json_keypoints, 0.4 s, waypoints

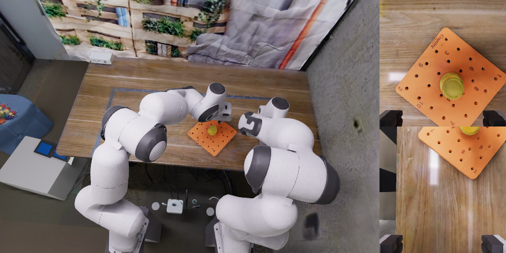R 430 -359 174, 0 1 -100, 100 -1 0, 76. L 501 -114 149, 0 0 -100, 1 -100 0, 78. Camera -104 -27 1222, 47 2 -88, 7 -100 2
{"right": {"points": [430.3, -359.6, 294.4, 382.4, -358.5, 174.3, 478.6, -359.2, 174.5]}, "left": {"points": [501.1, -114.4, 269.3, 501.4, -163.2, 149.3, 500.8, -65.2, 149.4]}}

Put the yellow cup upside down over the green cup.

{"done": true}
